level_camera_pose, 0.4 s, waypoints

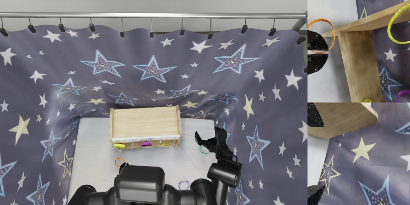R 290 1162 303, -22 61 76, 97 3 26, 105. L -174 1331 120, 8 56 83, 99 8 -15, 6. Camera 1498, 0 93 37, 100 0 0
R573790326478561576597503526105 L457833280508556583599508485006

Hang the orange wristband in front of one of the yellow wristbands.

L459812284505518598596525490000
